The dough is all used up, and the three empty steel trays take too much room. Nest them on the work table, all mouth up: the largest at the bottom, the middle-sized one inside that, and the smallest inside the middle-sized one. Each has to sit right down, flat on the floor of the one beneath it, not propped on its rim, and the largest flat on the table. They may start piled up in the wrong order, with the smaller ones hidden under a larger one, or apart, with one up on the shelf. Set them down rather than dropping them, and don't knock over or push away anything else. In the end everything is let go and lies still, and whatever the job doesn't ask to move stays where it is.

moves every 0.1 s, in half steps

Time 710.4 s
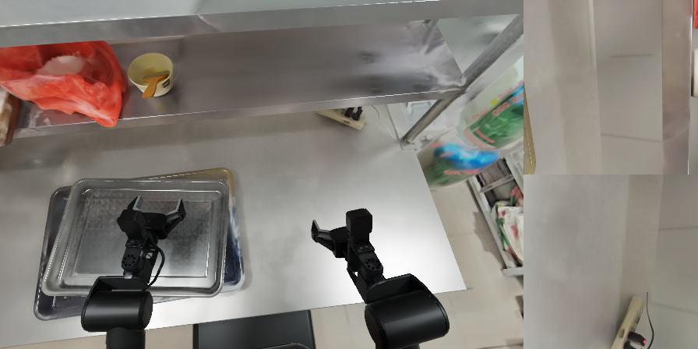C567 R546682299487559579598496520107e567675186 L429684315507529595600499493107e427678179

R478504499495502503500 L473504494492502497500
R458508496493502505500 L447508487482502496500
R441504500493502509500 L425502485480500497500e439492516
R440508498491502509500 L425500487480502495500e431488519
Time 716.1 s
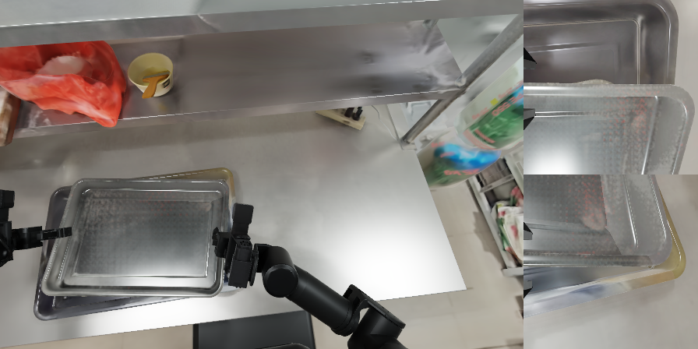C567 R470708293471581550594534499024e560677224 L352709292532588533594466499024e369635208

R498500500500500500467 L500502500500500500466
R502500500500500500486 L502502500500500500486
R500500498500500500489 L502502500500500500488
R500500498500500500489 L502502500500500500488
R500500498500500500489 L500502500500500500488
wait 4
R504474501 L504474501
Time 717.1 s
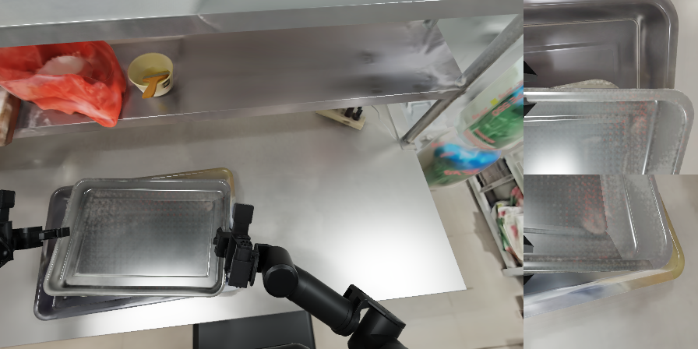C567 R471708292471582550594534498012e561677225 L353709292533589533594466499013e369635208

R508448501 L508446499
R531452508 L531450506
R555470514 L555472512
R571488514 L571488510
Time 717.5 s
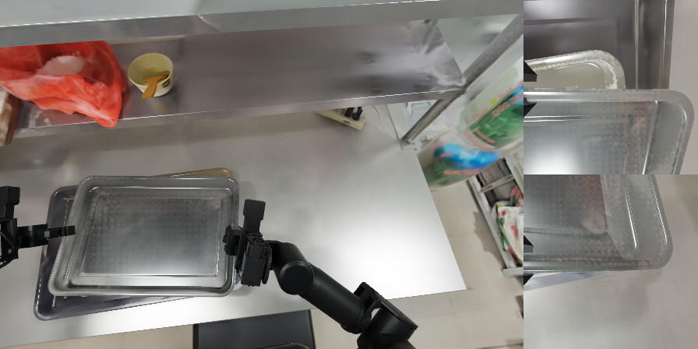C567 R480703293471582549594534499013e567676225 L361703292532589532594466500013e369635206

R545488510e546486502 L548488507
R545488510502498500490 L547486509
R557490512 L557490510502498500490e507514495
R570490516 L571488514e509518495
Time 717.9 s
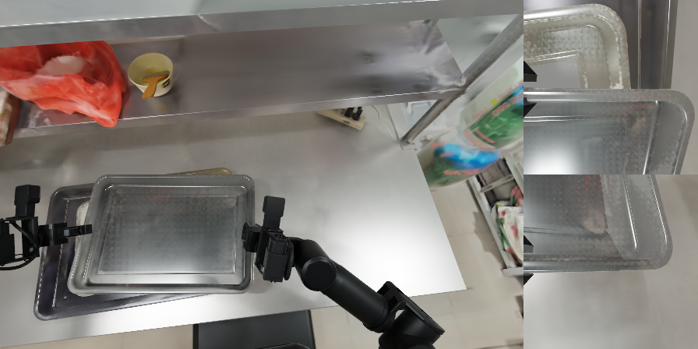C567 R492702295471582549594533499013e578672225 L373703293532589532594466501013e371641205

R545492508 L545490508
R547492509 L547490509
R559492508 L559490510
R571492512 L573488514e522532505
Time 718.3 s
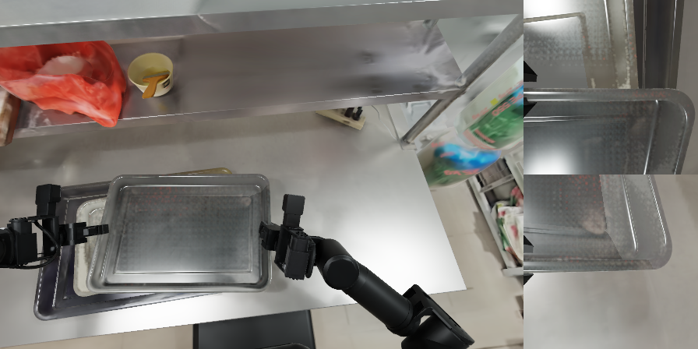C567 R502702296471582549594534500013e588668222 L383703293532589532594466501013e375647206

R547490511 L549486513e504506499
R547492509 L547490511504498499490
R559494510502498502490 L559494508
R573492514e550464477 L573490512e508510501
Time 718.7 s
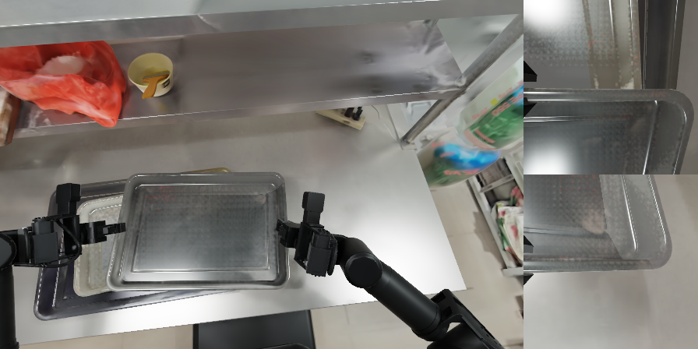C567 R516702298471582549594534500012e599661219 L397703295531589533594466501013e379653207

R547492509e529478482 L549488513e485482494
R546494506 L546494506
R557494508 L560496506
R573492512 L573494510e495494503
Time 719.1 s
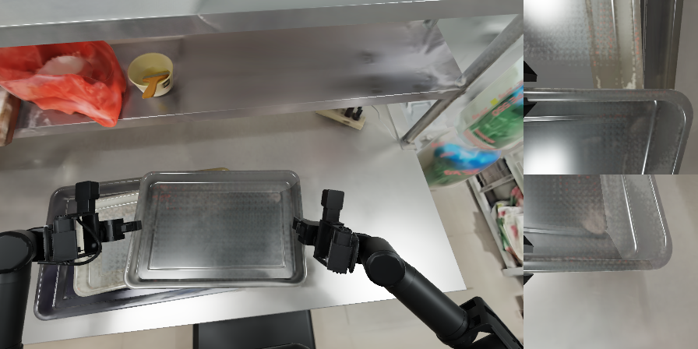C567 R528702299470582549594534501013e606653216 L409702296531589534594466502013e379652207

R551494509 L551494507e486482500
R547494509500498502490 L550494505
R559494510 L559496508
R575494515e531454480 L575492511502498498490
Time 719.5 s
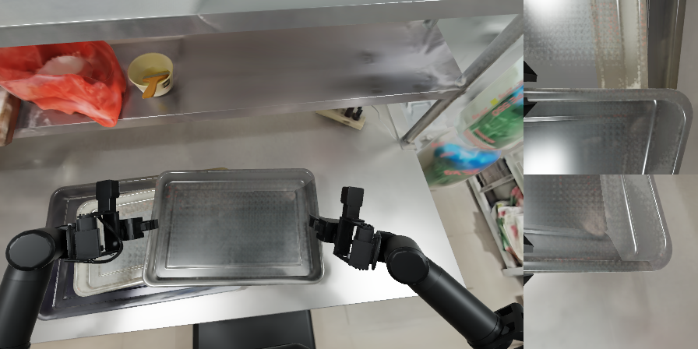C567 R539702300469582548594535502013e614644214 L421703297531589534594466502013e379653208

R551496509e517474482 L551492507
R551496509 L551492509
R561494511 L563492511
R575496513 L575492511
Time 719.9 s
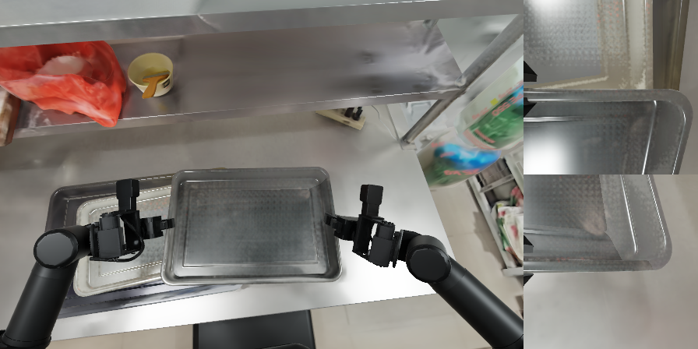C567 R550702302469582549594535502013e617637211 L431703298531589534594467503013e383657210

R553496509 L553492509
R553496509 L553490509
R563496513502498500490 L563490511
R573496514 L573492510
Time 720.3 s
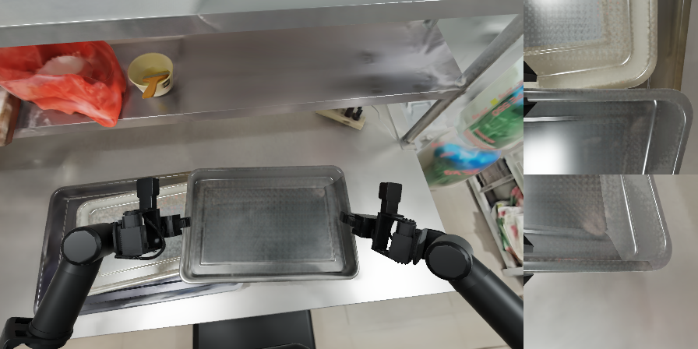C567 R564702303468582548594535503013e620631208 L445703299531589534594467503013e389662214

R551496509 L551492507
R553496511e500500486 L553492508
R565494513 L563492509502498498490
R574492517 L575490511e531514527
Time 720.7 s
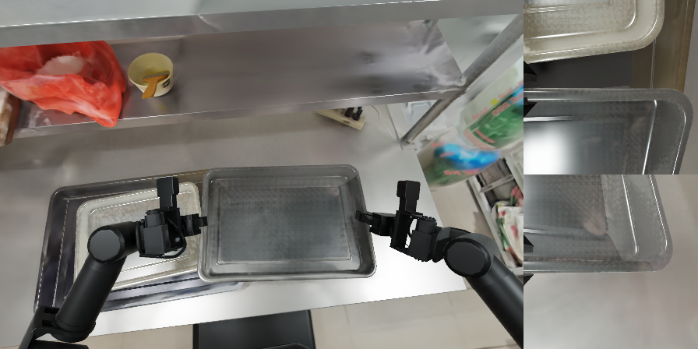C567 R576702304469582548594534503013e621629206 L458703299531589534594466503013e396666217

R551492513 L551490509e515502522
R551494511 L551490509
R563494513 L563494511
R575494515 L573492510
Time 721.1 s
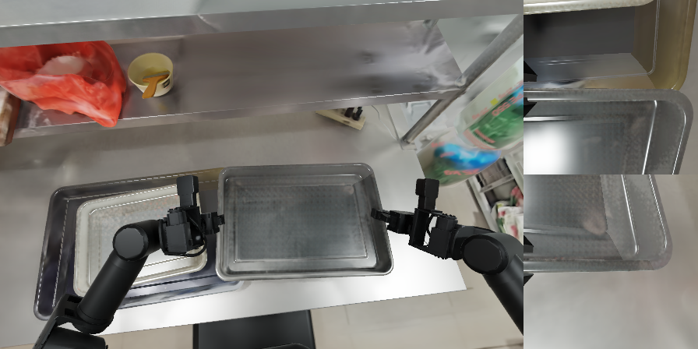C567 R588702306469582548594534503013e621627205 L470703300531589534594466503013e402668222

R551492513502500500490 L551492509
R551492513 L551492509e517498525
R563492515 L563494509502498500490e524498530
R572492516 L571492510
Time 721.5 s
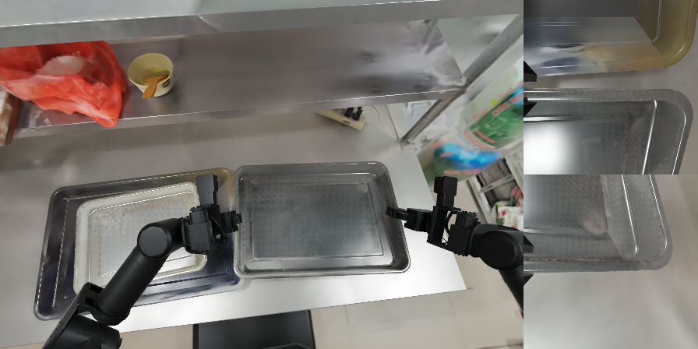C567 R598702307468582548594534503013e622625206 L480703301530589534594466504013e408669226

R551492513 L551492509
R549500513502500500490 L549500509
R561508515 L559510508
R563510513e501494520 L564510507e531498527
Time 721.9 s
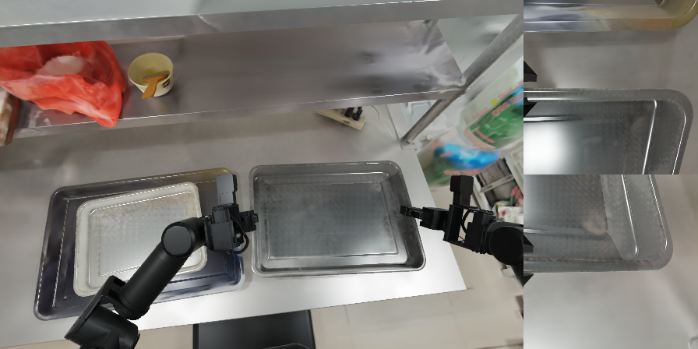C567 R612704308468582547594534504013e623622209 L494705302530589534594466504013e416671229

R539526512e499504518 L537526507e508494517
R514536512 L515538508
R505536507 L506540503
R503518508 L502522502
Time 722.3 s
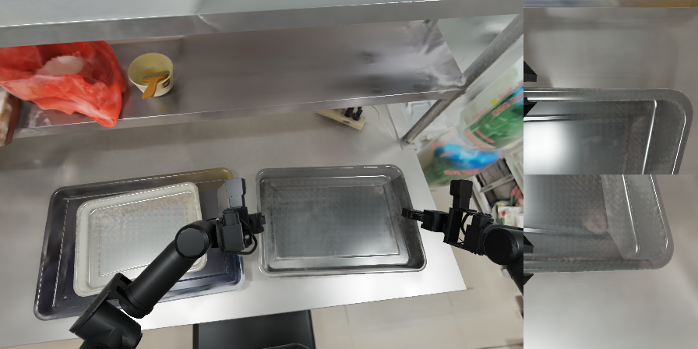C567 R615712308469582547594534503012e623623212 L497712303531589535594466504013e418671231

R501512510 L499516504
R500512512 L499518506
R499512510 L499518504e489494505
R499508510 L499514504e489494507
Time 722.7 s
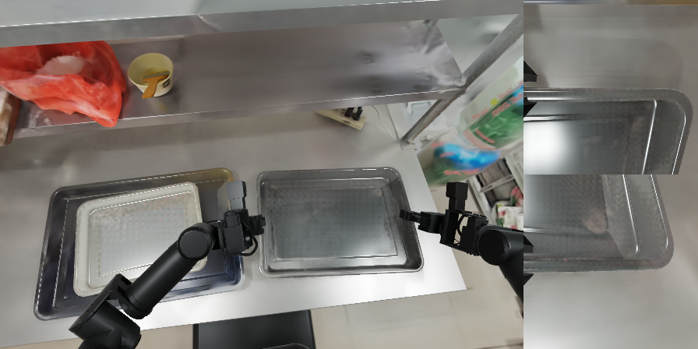C567 R616716308469583547594534503013e622625213 L498716302531589535594466504013e417671230

R498504512 L499508506
R498504512 L499506506
R498502512 L497506506
R499504510 L499508504
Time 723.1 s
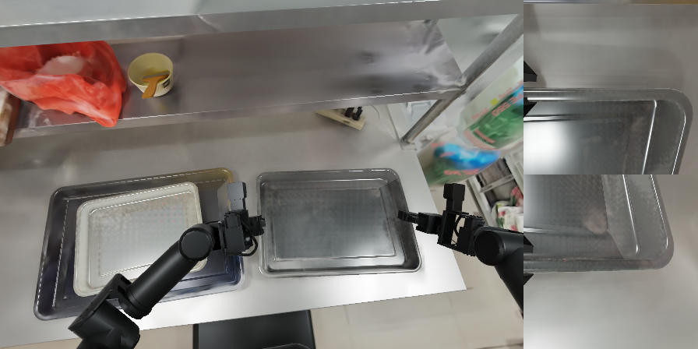C567 R616719309469582547594534503013e621627214 L498719303530589535594466504013e417671231

R499502510 L499508504
R499498510 L497502504
R499494508
R497494508
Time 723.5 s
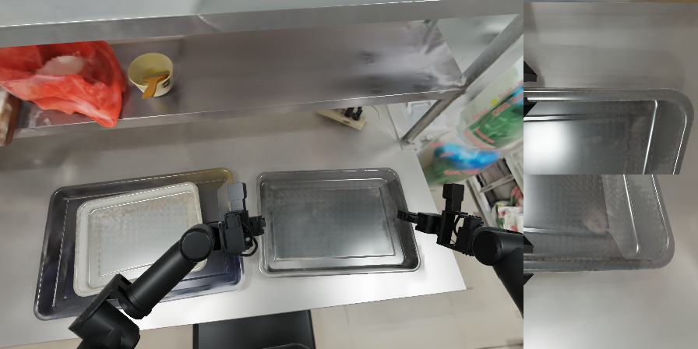C567 R616719309468582548594534503012e621628214 L498719303531588535594466504013e417671230

R497494508
R499494508
R499494506
R499494506
R499496504
R499496504
R499498504
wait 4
R500500500500498500525 L502500500500498500524
